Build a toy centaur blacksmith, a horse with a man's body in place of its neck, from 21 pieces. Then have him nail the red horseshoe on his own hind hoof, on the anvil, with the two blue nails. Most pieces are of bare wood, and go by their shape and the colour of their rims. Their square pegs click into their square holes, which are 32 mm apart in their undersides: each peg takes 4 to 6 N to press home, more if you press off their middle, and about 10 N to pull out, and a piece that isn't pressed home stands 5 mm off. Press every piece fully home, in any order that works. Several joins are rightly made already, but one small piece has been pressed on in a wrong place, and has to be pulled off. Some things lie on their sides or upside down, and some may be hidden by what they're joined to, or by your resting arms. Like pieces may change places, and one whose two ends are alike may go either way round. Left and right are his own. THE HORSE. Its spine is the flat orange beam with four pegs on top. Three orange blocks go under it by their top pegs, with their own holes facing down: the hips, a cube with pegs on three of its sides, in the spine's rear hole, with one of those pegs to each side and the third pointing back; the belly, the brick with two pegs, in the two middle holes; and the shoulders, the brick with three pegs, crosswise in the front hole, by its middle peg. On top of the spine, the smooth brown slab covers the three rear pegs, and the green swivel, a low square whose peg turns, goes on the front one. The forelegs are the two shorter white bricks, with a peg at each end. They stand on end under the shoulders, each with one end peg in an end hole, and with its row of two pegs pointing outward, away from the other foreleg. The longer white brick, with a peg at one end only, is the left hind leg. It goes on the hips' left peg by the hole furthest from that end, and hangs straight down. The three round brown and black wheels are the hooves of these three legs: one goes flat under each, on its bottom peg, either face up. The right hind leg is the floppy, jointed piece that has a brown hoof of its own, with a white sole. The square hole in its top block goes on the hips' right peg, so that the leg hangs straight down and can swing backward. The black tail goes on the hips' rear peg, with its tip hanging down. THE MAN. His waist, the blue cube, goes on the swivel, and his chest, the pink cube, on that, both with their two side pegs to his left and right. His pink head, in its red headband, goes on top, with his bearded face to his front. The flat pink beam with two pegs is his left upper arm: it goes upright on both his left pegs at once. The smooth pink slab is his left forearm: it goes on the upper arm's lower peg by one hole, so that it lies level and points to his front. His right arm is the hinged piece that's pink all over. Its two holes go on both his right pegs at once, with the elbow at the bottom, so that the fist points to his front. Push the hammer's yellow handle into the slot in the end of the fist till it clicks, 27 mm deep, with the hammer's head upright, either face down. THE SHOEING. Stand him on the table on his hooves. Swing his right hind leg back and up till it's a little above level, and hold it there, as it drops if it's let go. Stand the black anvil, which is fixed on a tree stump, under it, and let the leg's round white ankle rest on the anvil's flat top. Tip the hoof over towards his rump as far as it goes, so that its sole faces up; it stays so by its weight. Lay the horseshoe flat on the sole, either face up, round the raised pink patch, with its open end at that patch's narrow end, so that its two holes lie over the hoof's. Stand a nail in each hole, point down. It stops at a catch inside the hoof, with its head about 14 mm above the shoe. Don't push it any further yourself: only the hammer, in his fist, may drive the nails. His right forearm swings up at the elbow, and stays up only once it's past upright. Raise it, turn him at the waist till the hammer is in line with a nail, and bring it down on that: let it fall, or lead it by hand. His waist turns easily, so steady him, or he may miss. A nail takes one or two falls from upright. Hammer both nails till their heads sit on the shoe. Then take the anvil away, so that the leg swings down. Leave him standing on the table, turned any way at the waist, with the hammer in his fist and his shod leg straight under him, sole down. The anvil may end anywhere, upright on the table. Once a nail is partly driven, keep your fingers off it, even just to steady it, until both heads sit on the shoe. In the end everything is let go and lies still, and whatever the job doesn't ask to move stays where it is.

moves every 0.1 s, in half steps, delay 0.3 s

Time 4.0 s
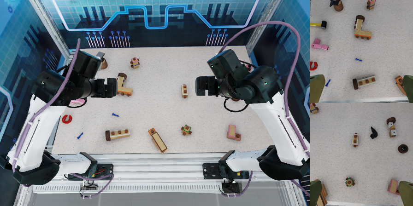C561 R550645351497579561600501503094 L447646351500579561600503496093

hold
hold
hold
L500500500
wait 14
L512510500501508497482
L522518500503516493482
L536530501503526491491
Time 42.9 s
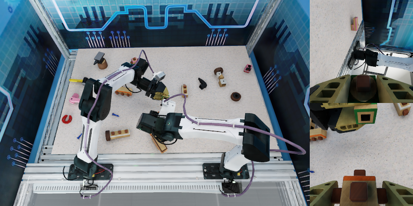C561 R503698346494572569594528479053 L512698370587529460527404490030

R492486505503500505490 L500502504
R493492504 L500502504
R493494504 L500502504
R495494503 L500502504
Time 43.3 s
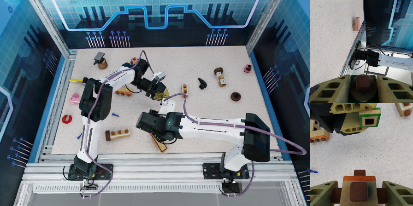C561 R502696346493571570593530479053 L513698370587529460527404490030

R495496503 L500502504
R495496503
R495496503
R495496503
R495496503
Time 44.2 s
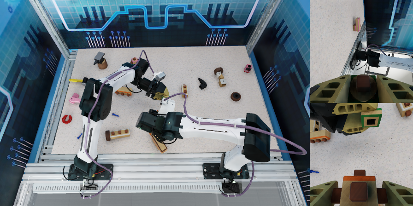C561 R502696346492571570593530480053 L513699371587530460528405489030

hold
hold
hold
L478496500507498500490
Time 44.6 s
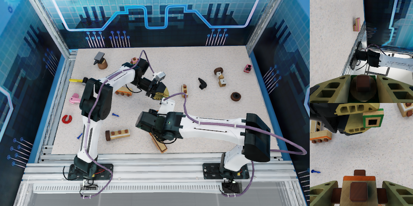C561 R501696346491571570593531480053 L513698371587530460527405489030

L458490501517496501490
R499514520504502495490 L434482497526494500490
R498526542510504489490 L410470493532490501490
R498528542509504487490 L423458490527492502490
R497546552511502481490 L426450488531494499490
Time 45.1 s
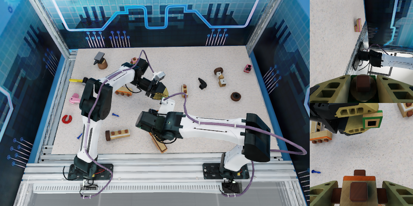C561 R501695346491571570593531480053 L511700371587531461527405484030

R494552561514502477490 L427458483531496499490
R494554565514502477490 L422468479525496503490
R497560569514502474490 L419470481528494503490
R493556571517502475490 L420470480528496503490
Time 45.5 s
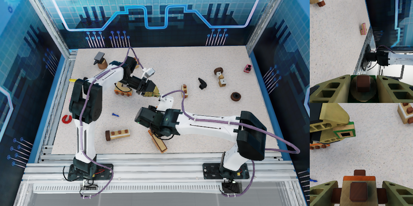C561 R501698353495568573593529479053 L500696373589536471527409470030

R493554574519502474490 L423472476528496503490
R492556576519502474490 L426476481529498505490
R491552579520502475490 L429482482529500508490
R493550578520502475490 L434486483529502508490
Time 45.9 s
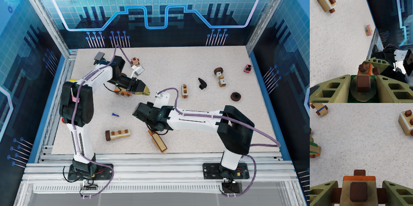C561 R501706364504564577596519479053 L488693374589540481529415456030

R495554570519502478490 L440490481526502507490
R495556558516502480490 L448490479521502508490
R494554546513502482490 L456490476519502507490
R494548539512502485490 L463488476513502506490
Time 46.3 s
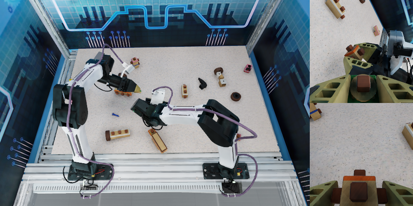C561 R500714376512557581597510479053 L478692376589545489531424443030

R497532525510502489490 L474488474508500505490
R501532513507502493490 L477486475505500504490
R502534506504502495490 L478486474504500502490
R504542502 L478484476504498502490
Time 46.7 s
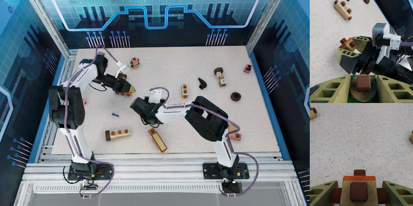C561 R499720383516552584598504479053 L473693377587548494533432434030

R507548500500502493490 L478484476
R511548498500502493490 L479484475501498502490
R512548497500502493490 L481486474501498502490
R514550496499502491490 L481486474501498502490
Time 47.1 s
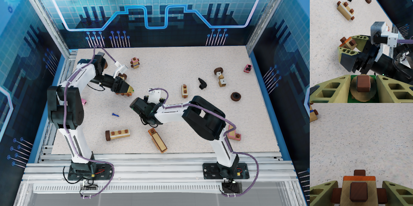C561 R498722385516549585598505479053 L470693378587549496533436431030

R517552494498502489490 L483484473
R518550491496502491490 L485484474
R520544490496502491490 L490484473
R520542490496502491490 L492484472
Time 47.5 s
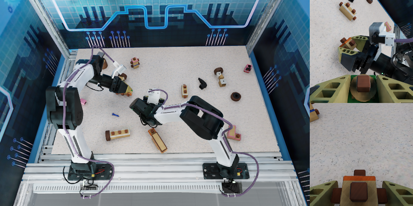C561 R497724385515549586598506479053 L469693378587550497534438429030

R521542491496502491490 L492484472
R521542489495502489490 L492484472
R521544489495502489490 L492484472
R521544489495502489490 L492484472
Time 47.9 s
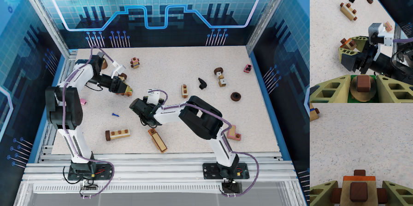C561 R497724385515548586598507479053 L468693378587550498534439428030

R521544489495502489490 L494484475
R521544489495502489490 L496490483
R521544489495502489490 L499500491
R521544489495502489490 L500504496
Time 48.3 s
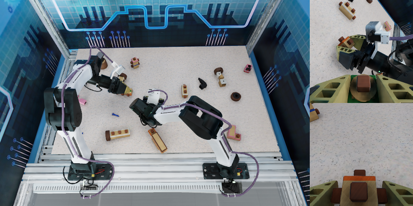C561 R497724386515548586598507479053 L467692376586550498534439429030

R520538490496502491490 L500504496
R513522494498502494490 L498504497
R504504500 L498504497
L499504498
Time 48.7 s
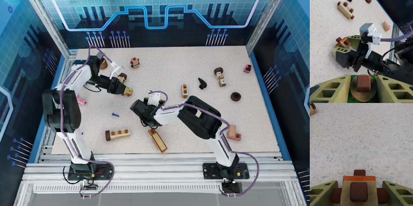C561 R498728385517549585598503479053 L467691375586550498534438429030

L499504498
L499504498
L501504497
L501504497
L499504498
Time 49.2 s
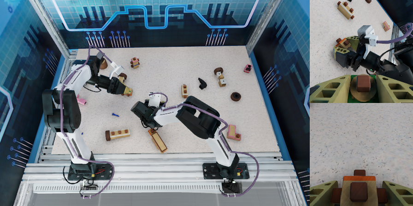C561 R499730384518549585598501479053 L467691375586550498534438429030

L499504498
L501504497
L501504497
L499504498
L501504497
R500506500 L499504498
R500510500 L501504497
R499516498 L499504498
R502518499 L499504498
R502514499
R502510499 L499504498
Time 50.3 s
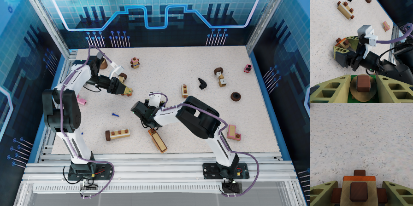C561 R499730384518549585598502479053 L467691375586550498534438429030

R503506498 L499504498
R503506498 L499504498
R503506498
R503506498
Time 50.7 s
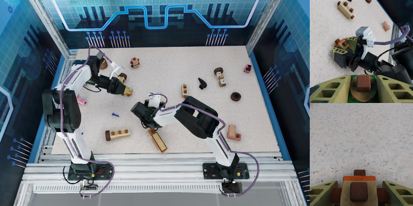C561 R499731385518549585598502479053 L467691375586550498534438429030

R503506498
R503506498
R503506498
R503506498
R503506498
R503504498
R503504498
R502504499
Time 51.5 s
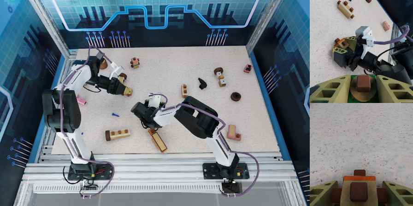C561 R499731384518549585598502479053 L467691375586550498534438430030

R501504497
R501504497
R501504497
R501504497
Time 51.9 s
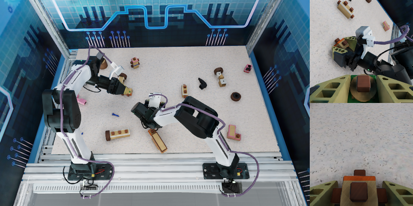C561 R499731384518548586598502478053 L467691375586550498534438430030

R501504497
R501504497
R502504499
R502504499
R501502497
R501502497
R501504497
R502504499499500498524
R501502497499500498524
R501502497499500498517
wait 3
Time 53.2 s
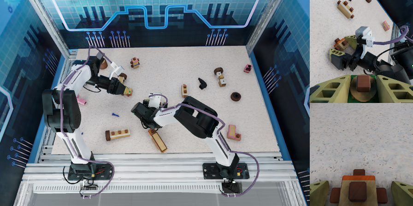C561 R499732384518548586598502478075 L467691375586550498534438430030

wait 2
R497486473
R491472449
R490456428496496500500 L512498492503506501490
R487440413492490503500 L521496484504510500490
R492428413491486504500 L528494477506514501490
R498422418486482504500 L539490468507518500490
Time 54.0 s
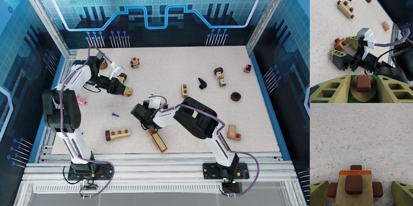C561 R500732381520548585597500477076 L467691375586550498534438430030

R503426420482478502500 L548486460507520500490
R506436417477474501500 L548482457510522501490
R506440413474470500500 L550476456512522500490
R507444410473468498500 L549470454514524500490
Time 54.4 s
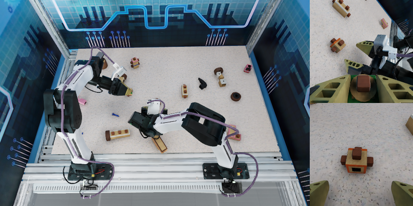C561 R498723369514551585599498484076 L470691373586550494531439427030

R506450413473468498500 L547466455516522499490
R508454409472466497500 L544464458516522499490
R513460406470462493500 L539464461515520497490
R514466410471464492500 L533466467515516497490
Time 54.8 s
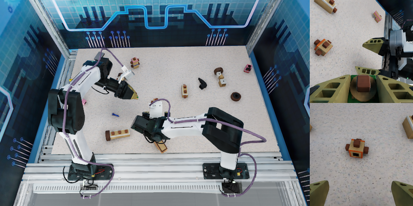C561 R499714358504559581600498496076 L478691367585551485522440423030

R516474407471462492500 L524468478515512497490
R517482401470460491500 L513468487513506499490
R516490409473464491500 L507470493512504497490
R516490407472462494500 L507472493511504498490
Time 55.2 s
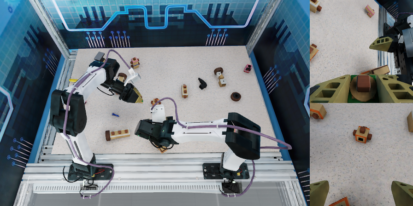C561 R500708347494567574599498510076 L483690361583551478515442420030

R517492404470460493500 L507472493511504498490
R518494413472464494500 L507472493511504498490
R515494412472464497500 L508472495511504498490
R515498417473466496500 L507472496511502498490
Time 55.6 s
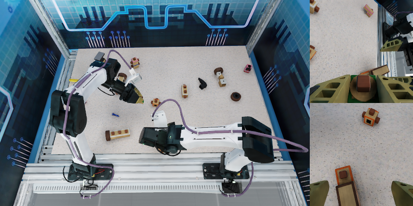C561 R502707335486575564597497525076 L484690361583551478514442420030

R516500418473466496500 L508472495511502498490
R511496436479472497500 L508472495511502498490
R506506461485480498500 L508472495511502498490
R499514477488484500500 L507472496511502498490
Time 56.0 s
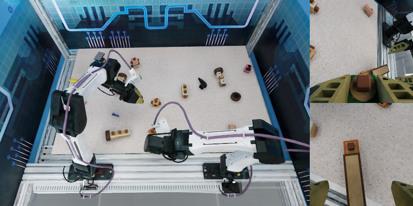C561 R503707324480582553592498539076 L484690361583551478514442420030

R496518486491486501500 L507472496511502498490
R492516491493488504500 L507476496511502498490
R481510493493490507500 L508480497508502497490
R479510497494490509500 L506484498506502498490
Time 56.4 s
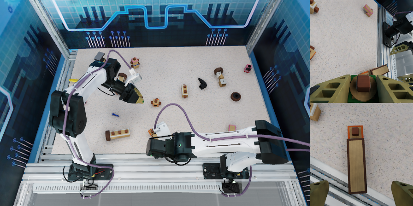C561 R505709320480586548589497545076 L484689360583551478514443419030

R477512498494492509500 L506484498506502498490
R479514497494492509500 L506484498506502498490
R478508495494492509500 L506484498506502498490
R480502494494492509500 L506484498506502498490
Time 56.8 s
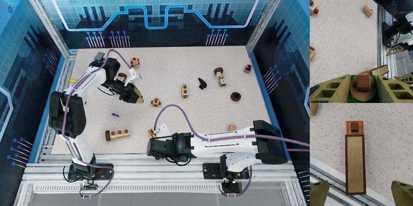C561 R505712320480586547589496546076 L484689360583551479514444418030

R481498493494492509500 L506484498506502498490
R484498494494492506500 L504484500506502498490
R486498493494492506500 L502488503
R486498493494492506500 L502492503
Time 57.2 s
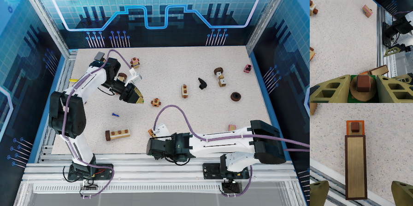C561 R505714321479586546589497546076 L484688360583551478513444418030

R486496493495492508500 L501496502
R486496493495492508500
R486496493495492508500
R486496493494494506500
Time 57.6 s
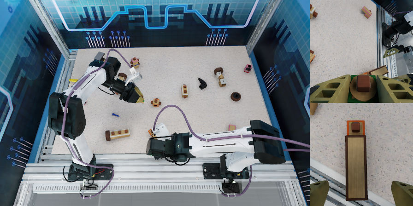C561 R504714321479586546588496547076 L484687360583551479512446417030

R486496493494494506500
R488496493494494506500
R490494495495494508500
R490494495495496508500
R490494495497496507500
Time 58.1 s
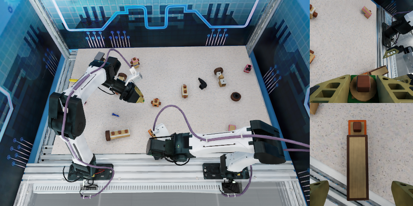C561 R504714320478586546588497547076 L485687360583551479512446417030

R490492495497496507500
R490492495497496507500
R490492495497496507500
R490492495497496507500
R490492495497496507500
R490494495497496507500
R493494497496496505500
R496494498
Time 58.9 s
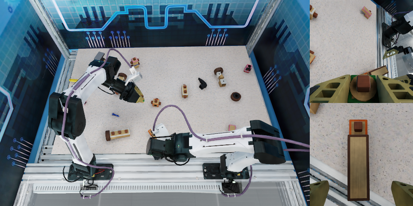C561 R504714320478587545588498548076 L485686360583551479512446417030

R499494498
R499492498
R500492500
R497504507
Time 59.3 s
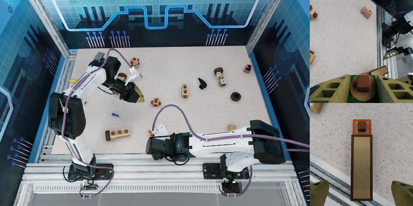C561 R503715320476587543587499549076 L485686360583551479512446417030

R494516513
R492524517
R489530519
R486536519
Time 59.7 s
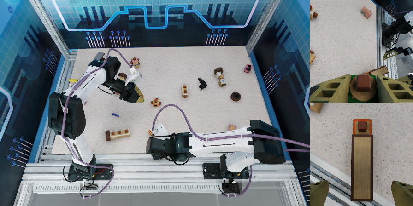C561 R503715320476587543587500549076 L485686360583551479512446417030

R486540519500500500500
R486528511
R485524510
R488522510
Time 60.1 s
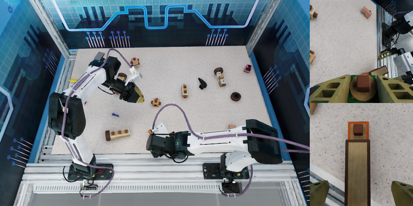C561 R502719323476587543587500549076 L485686360583551479512446417030

R490526511
R493522507
R492518505
R492518505
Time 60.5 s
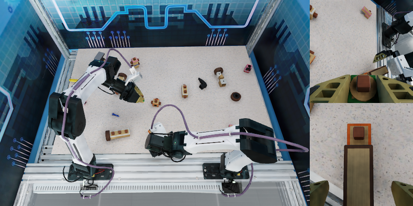C561 R501723325476587544587500548076 L485686360583551479512446417030

R494522509
R495526508
R494522506
R495516503
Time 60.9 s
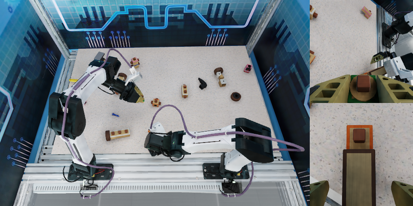C561 R500725326475586544587500549076 L485686360583551479512446417030

R497510502
R498508501
R500508500
R500508500
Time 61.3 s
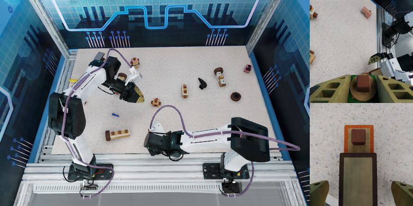C561 R499727327475586544587500549076 L485686360583551479512446417030

R500510500
R500508500
R500510500
R502510499
R502510499
R502510499
R500508500
R500508500
R500508500
R500506500
R500506500
R500506500
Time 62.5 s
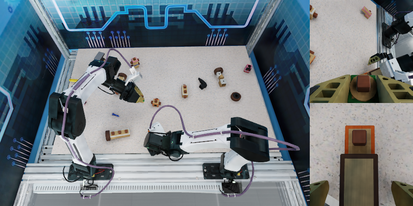C561 R499727327475586544587501549076 L485686360583551479512446417030

R500506500
R500506500
R501504502
R501502502
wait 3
R500500500500500500460
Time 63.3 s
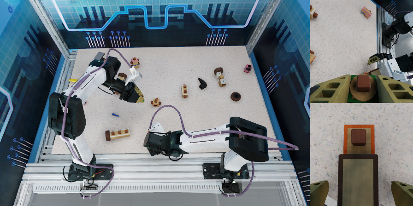C561 R499728327476587543587500549076 L485686360583551479512446417030

R502502499500500500460
R500500500500500500461
R500500500500500500481
R500500500500500500488
R500500500500500500488
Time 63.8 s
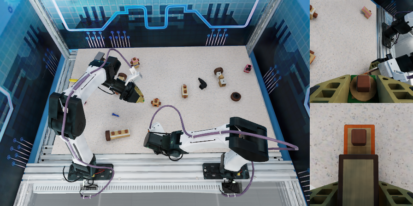C561 R499728327475587543587500549034 L485686360583551479512446417030

R500500500500500500488
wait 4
R500472500
R500446500
R502416503499494503490
R503390508497490509490
R502392511498488511490
R510406515493478514490
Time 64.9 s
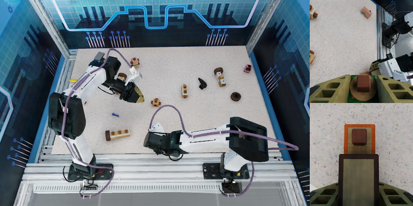C561 R500727327477587542587499549031 L485686360583551479512446417030

R518422517489468516490
R524424518487460520490
R520424513487454525490
R517432504486448523490
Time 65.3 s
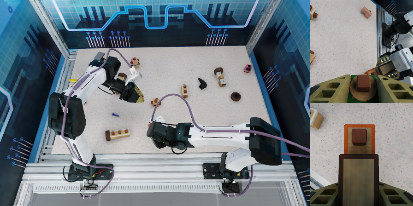C561 R500714331469587539584506553031 L485686360583551479512446417030

R516436499485444524490
R507436496484442527490
R495426496487442532490
R475432497489442538490
